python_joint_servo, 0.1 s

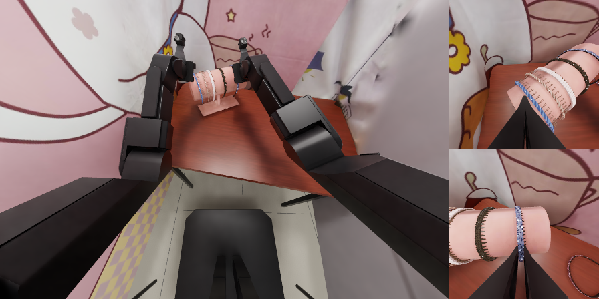R joints -51 0 29 -57 -22 -6 53, 803 -37 191, 73 25 -63, 32 -95 -1, 9. L joints 43 -6 -5 71 12 -10 -59, 782 175 213, 79 -20 -58, -25 -97 -1, 0. Torso joints 79. Base. Camera 220 26 523, 50 0 -87, 0 -100 0
right.servo_j([-0.897, 0.006, 0.504, -0.999, -0.386, -0.105, 0.922])
right.gripper.move(0.009)
left.servo_j([0.754, -0.101, -0.094, 1.232, 0.217, -0.178, -1.032])
left.gripper.move(0.000)
torso.move(0.079)
base.move(0.000, 0.000, 0.000)

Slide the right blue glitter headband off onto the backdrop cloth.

right.servo_j([-0.915, 0.077, 0.475, -0.973, -0.428, -0.028, 0.905])
right.gripper.move(0.000)
left.servo_j([0.742, -0.104, -0.093, 1.227, 0.222, -0.180, -1.041])
